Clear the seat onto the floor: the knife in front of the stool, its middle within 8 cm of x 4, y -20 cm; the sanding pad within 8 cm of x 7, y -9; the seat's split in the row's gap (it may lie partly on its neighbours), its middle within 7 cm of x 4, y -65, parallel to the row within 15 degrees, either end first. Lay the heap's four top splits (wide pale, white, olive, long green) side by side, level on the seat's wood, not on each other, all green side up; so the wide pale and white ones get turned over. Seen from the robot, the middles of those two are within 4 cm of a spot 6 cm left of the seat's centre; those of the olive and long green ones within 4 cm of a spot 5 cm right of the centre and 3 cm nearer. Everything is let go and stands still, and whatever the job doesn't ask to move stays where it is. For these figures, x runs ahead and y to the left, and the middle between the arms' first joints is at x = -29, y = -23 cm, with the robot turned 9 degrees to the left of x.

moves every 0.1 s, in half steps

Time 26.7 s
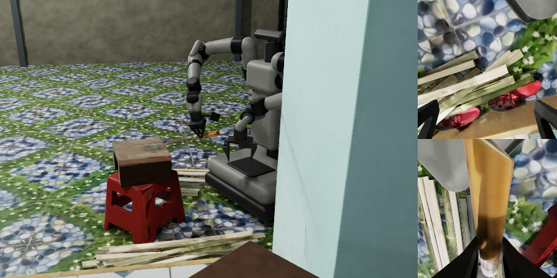C520 R491674717522596518482522404020e490580786 L533673647502600499598498482090e614584634

R528622449496528481490e465570427
R534634450499530484490e469578421
R534644450502532489490e478586412
R539648454503532495490e487590406
R540648455503530502490e499592405
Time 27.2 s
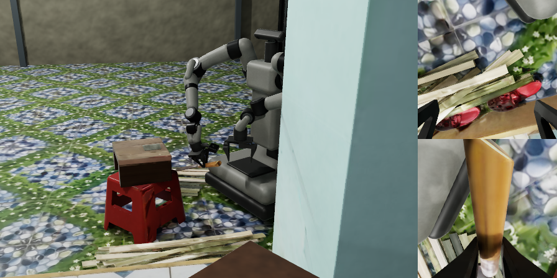C520 R496709708533594510456525414020e484599767 L533673647502600499598498482090e614584634

R541644458504526508490e512592404
R537634457504522512490e522588404
R535620456502518518490e534580407
R529602454500516522490e541572412
R525584449499514523490e546562418
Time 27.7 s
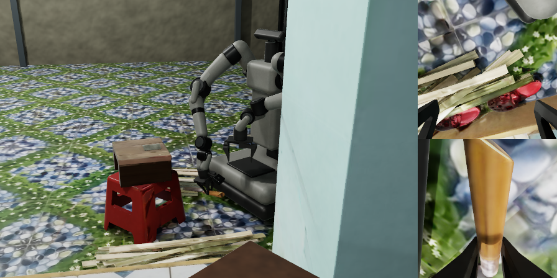C520 R500741701518598509436519425020e490619746 L533673647502600499598498482090e614584634

R517566446496512527490e548552426
R514548444495508525490e550544435
R514532447495506521490e544532446
R508522452495504518490e539524454
R506512463495504514490e530516467
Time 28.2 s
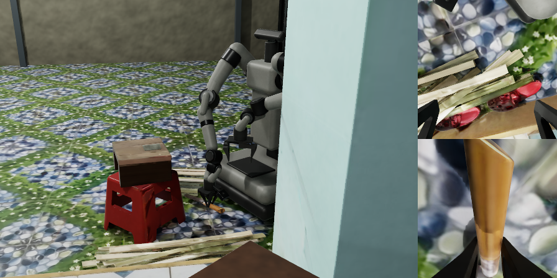C520 R501751691498600506429503430020e500628732 L533673647502600499598498482090e614584634

R505504475496502509490e519508479
R506500485e510504490
R503500492
R500500493
R500498493
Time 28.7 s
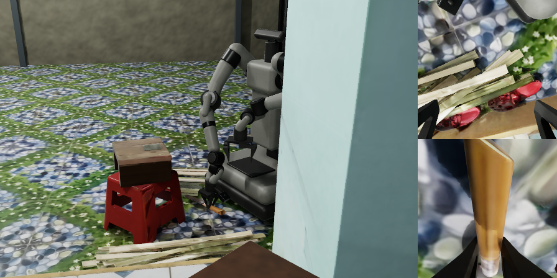C520 R501752689496600505429500430020e502629730 L533673647502600499598498482090e614584634

R501498491
R503498492
R501500496
hold
hold
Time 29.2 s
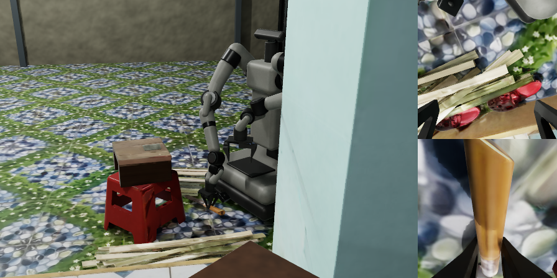C520 R501752689495600504429500430020e502629730 L533673647502600499598498482090e614584634

hold
hold
R503510499
R503518499
R503520499
R504516498
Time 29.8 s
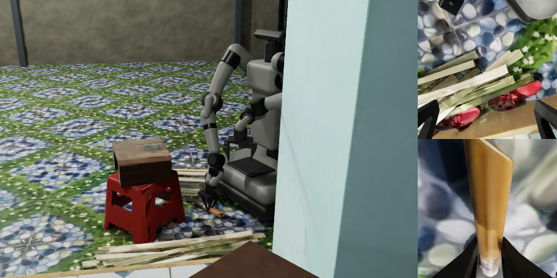C520 R501755689494600504428499430020e504631730 L533673647502600499598498482090e614584634

R505512496
R504510498
R502510497
R504510498
R506510499
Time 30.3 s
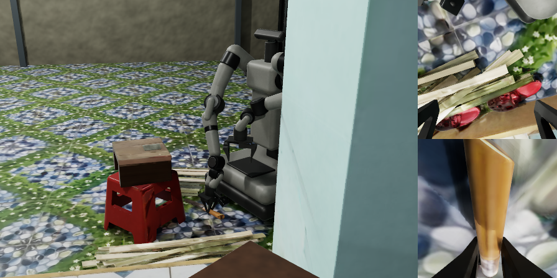C520 R500757689494600504428499430020e506633729 L533673647502600499598498482090e614584634

R506506499
hold
hold
hold
R501474498501500498536
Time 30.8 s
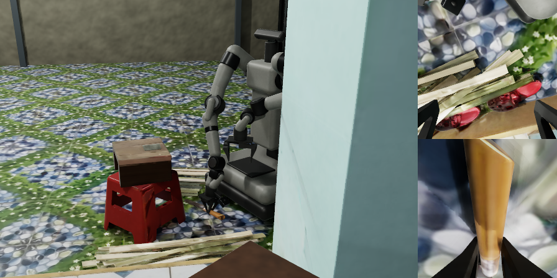C520 R501757689495600504429499430022e506633729 L533673647502600499598498482090e614584634

R501450498501500498536
R493460500500500500531
R480488511502500504511
R483504522
R493504517
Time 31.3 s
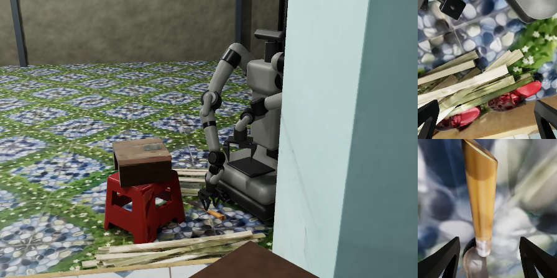C520 R502751686496600503429500429054e503629729 L533673647502600499598498482090e614584634

R497504512
R495504514
R497502512
R498502506
hold
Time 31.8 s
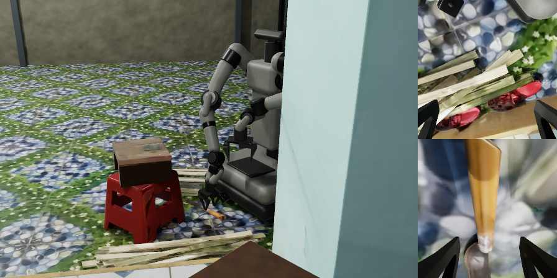C520 R501751688495600505429500430054e502628730 L533673647502600499598498482090e614584634

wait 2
R501496496497498498500e495496504
R496482481494494491500e484486509
R487460459489486485500e471472514
R467430439484476482500e459452521
R454400430481466482500e450436527
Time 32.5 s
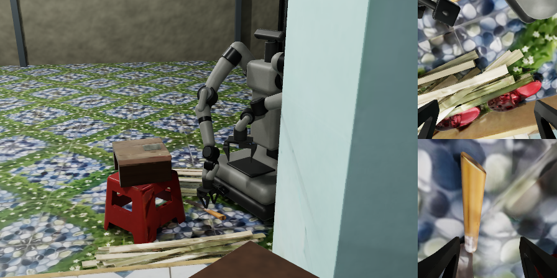C520 R500742680508600497439502421054e497622733 L533673647502600499598498482090e614584634

R444372430481456485500e447424534
R433344435484446491500e449412540
R422322447489438502500e455402544
R413306465493434514500e463394547
R406302484496434527500e472394551
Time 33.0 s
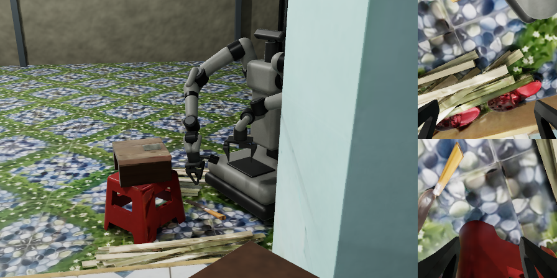C520 R486701666514599493487495401054e486601743 L533673647502600499598498482090e614584634

R402306501503438538500e482398551
R405320515508446544500e492408548
R417344518508456544500e499424540
R434378518508468537500e502442533
R457424514507482524500e503466521
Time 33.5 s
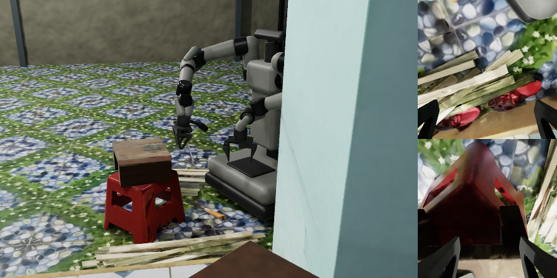C520 R467663668483599499526504404054e485582752 L533673647502600499598498482090e614584634

R480468508502492511500e502486508
R495492504
R498498503
hold
hold
hold
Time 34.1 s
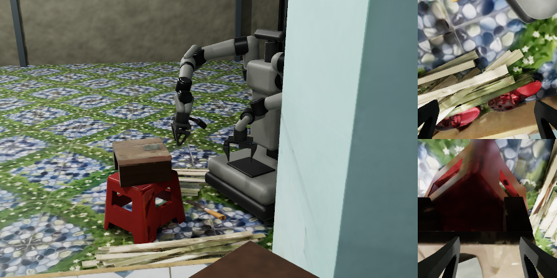C520 R466661669480598500528505404054e485581754 L533673647502600499598498482090e614584634

R491494496e499502497
R469488486496494502500e496512495
R438480477492490504500e493526493
R416482481492490504500e490536490
R413496496496488499500e489544488
